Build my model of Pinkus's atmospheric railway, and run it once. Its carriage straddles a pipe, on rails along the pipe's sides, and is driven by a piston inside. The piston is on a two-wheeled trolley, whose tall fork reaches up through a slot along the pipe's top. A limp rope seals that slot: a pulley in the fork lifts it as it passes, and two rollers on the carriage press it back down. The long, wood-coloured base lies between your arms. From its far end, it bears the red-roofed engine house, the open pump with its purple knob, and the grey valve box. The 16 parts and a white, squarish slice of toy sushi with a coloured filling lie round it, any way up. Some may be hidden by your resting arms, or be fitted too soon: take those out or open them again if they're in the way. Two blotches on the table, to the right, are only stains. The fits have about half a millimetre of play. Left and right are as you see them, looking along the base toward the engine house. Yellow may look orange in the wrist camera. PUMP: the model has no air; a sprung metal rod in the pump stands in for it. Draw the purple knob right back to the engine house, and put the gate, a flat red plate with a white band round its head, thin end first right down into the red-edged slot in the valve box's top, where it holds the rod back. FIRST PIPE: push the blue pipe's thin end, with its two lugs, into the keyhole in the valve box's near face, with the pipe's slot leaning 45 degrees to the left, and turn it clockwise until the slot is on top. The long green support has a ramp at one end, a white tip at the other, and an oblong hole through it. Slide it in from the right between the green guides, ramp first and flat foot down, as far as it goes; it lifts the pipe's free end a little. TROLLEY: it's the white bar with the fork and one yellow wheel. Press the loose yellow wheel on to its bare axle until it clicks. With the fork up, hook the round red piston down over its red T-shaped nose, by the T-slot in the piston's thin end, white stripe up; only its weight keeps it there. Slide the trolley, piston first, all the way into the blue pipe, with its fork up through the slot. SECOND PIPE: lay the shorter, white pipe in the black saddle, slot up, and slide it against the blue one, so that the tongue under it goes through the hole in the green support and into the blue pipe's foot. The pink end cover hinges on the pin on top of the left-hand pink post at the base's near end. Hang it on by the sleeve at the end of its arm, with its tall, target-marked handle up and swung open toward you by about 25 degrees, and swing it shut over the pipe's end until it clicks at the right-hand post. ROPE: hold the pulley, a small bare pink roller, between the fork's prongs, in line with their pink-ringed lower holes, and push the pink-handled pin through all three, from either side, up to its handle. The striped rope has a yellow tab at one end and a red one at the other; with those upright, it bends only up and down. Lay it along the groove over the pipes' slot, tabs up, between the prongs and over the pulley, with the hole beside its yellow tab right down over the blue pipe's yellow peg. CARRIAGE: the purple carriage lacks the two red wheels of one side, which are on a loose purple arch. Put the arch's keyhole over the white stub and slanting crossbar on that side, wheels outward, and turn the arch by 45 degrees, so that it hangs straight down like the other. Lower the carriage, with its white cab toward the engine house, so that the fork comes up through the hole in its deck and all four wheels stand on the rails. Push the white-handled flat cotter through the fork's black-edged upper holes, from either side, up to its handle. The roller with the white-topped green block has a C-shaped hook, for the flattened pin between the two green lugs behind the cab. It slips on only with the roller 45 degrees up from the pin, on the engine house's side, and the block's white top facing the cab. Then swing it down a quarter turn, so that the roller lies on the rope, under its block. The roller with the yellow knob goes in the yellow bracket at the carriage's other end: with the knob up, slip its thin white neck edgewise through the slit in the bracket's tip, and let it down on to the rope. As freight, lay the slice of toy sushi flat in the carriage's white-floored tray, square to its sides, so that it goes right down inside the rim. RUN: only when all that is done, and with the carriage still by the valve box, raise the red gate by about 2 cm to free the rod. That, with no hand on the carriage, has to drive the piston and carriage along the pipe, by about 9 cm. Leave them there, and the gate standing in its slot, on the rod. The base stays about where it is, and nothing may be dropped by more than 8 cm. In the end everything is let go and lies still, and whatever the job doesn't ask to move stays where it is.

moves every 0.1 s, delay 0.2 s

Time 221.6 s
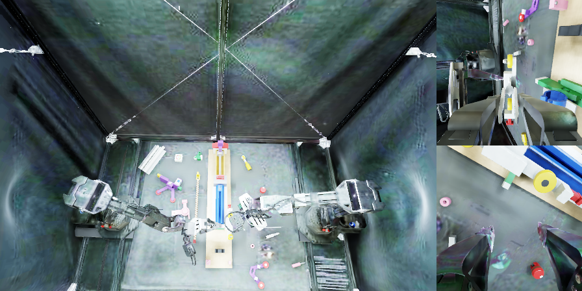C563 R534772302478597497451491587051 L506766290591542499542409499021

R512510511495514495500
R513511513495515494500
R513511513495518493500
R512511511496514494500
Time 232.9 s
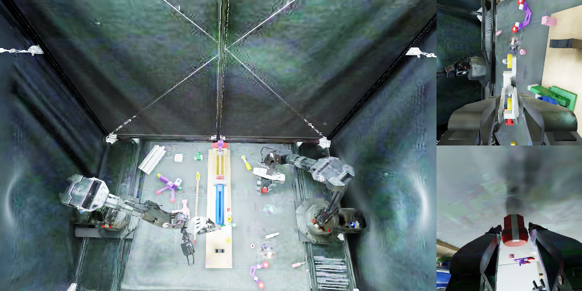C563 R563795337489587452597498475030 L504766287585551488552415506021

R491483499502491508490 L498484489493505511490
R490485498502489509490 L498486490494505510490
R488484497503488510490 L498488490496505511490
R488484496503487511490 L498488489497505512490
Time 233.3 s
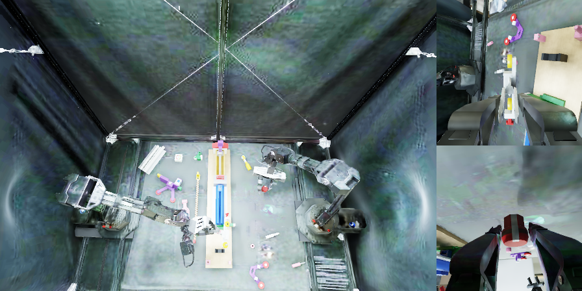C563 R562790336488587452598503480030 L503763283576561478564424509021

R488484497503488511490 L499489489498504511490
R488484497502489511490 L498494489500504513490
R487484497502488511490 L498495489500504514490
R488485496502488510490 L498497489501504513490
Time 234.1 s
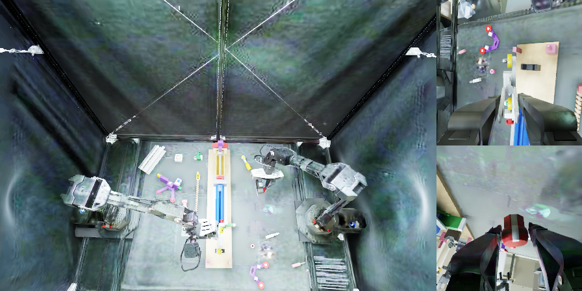C563 R556782333483586452596525510030 L500760278551582473586449505021

R487484495502488511490 L497496485505503513490
R488485496502489511490 L496497486505503512490
R488485496503488511490 L496496485506502512490
R487484496503487511490 L496496485507501512490
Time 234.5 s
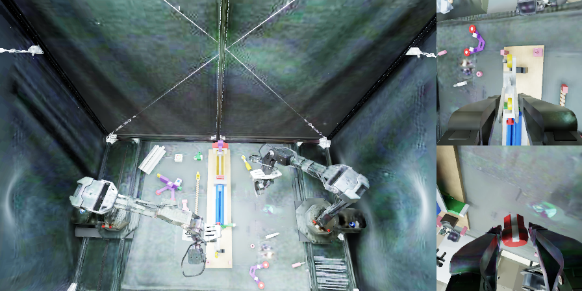C563 R553778331480585451591535524030 L498761274536590476593464501021

R487485496503488511490 L497497486507502511490
R486485495502487511490 L497496486507501511490
R485484494502486511490 L496495486509500511490
R486486495502488510490 L496495487508500510490
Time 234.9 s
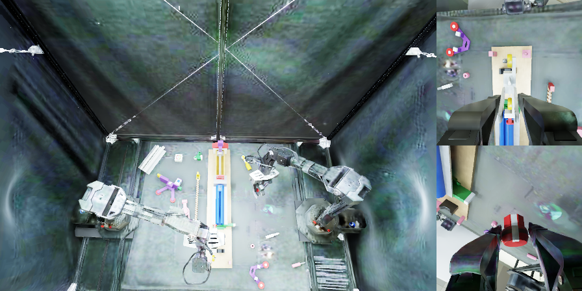C563 R550774329478584450582544538030 L497761271521596484598478499021

R486487493502488511490 L496495486509500509490
R485487494502487512490 L496495487510499510490
R485487495502488510490 L496495488509499508490
R484488494501487510490 L497495490505500505490
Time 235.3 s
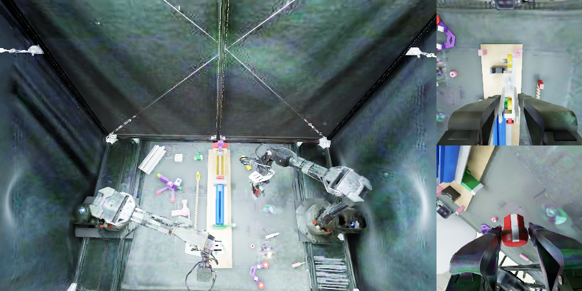C563 R547771327477582448570551550030 L496761268508600495600492500021

R484488492501486511490 L499495494
R485491493501487510490 L500494496
R485492492501487509490 L500495497
R483492492500486510490 L500495497
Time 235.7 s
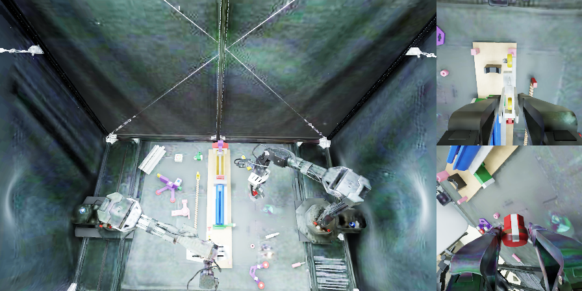C563 R543768324476581446555557561030 L495761266501600502600499501021

R484493493500488509490 L500495497
R484494492499487509490 L500495497
R483494492499486510490 L500496498
R484495492499487509490 L499498499
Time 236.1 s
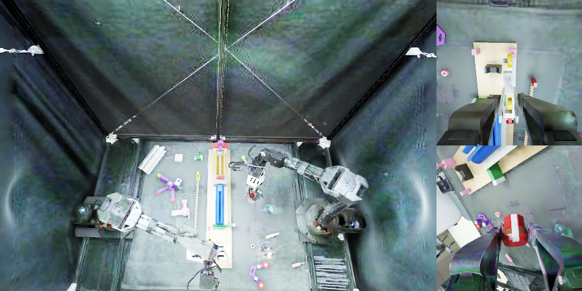C563 R540766321477579443539561569030 L495760266502600502600498501021

R484495491499488510490 L500499499
R483495491499487510490
R483495491499488510490
R483496491499487510490
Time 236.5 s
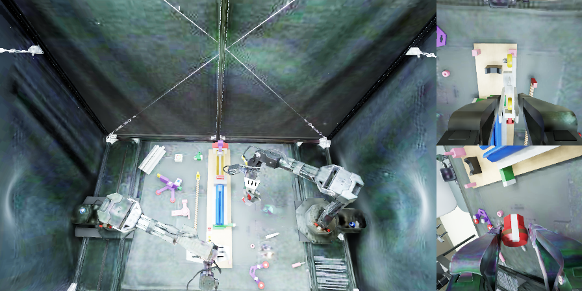C563 R535766319479576439522565573030 L495760265502600502600498500021

R482496490499486510490
R483496491499487510490
R483495491499487510490
R483496490498487511490
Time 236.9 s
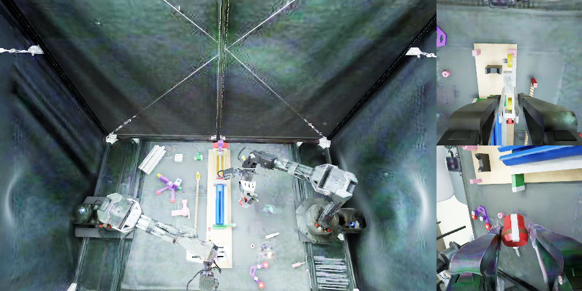C563 R531765315481574435503566575030 L495760265502600502600498500021

R484496491498488510490
R484496490498488511490
R483496490498487511490
R483496490498488511490
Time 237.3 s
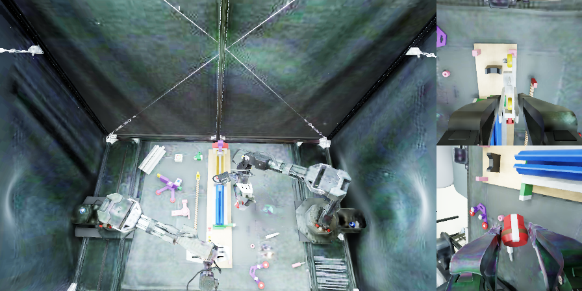C563 R527765312484571432485567573030 L495760265502600502600498500021

R483495490498488511490
R482495490498488512490
R484495490498489511490
R484495490498488511490
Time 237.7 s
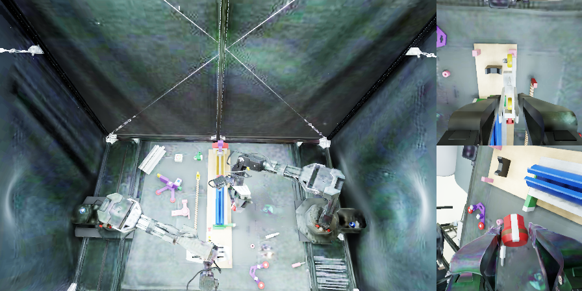C563 R522765309486569429467565569030 L495760265502600502600498500021

R483495489498487512490
R484495490497488512490
R484495489497489512490
R483494489497489513490
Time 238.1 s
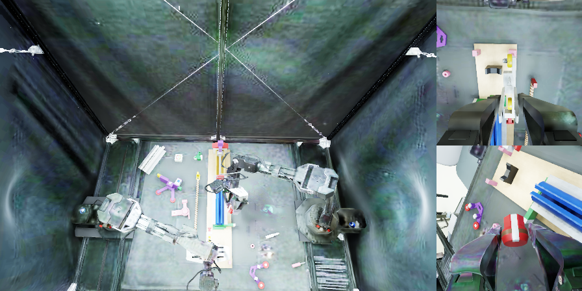C563 R518765306489566426450561562030 L495760265502600502600498500021

R484494490498489512490
R484495489498489512490
R483494489497488513490
R484494490497489512490
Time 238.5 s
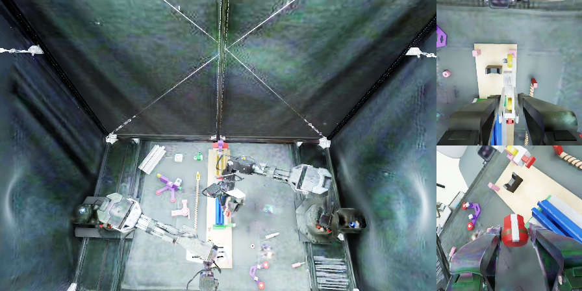C563 R514765303490563423435555553030 L495760265502600502600498500021

R484494489497489512490
R484494489497489513490
R485493489497490513490
R485494489497490513490
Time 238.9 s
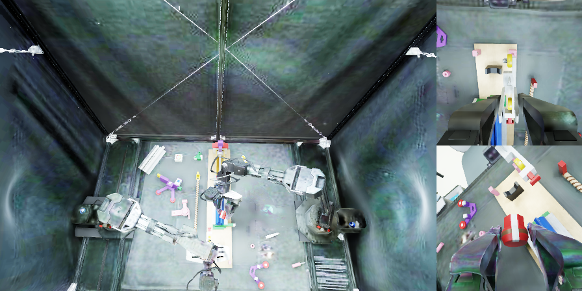C563 R510765301493560421422546542030 L495760265502600502600498500021

R484493489497490514490
R485494489497490513490
R486493489497491512490
R487493490497492511490
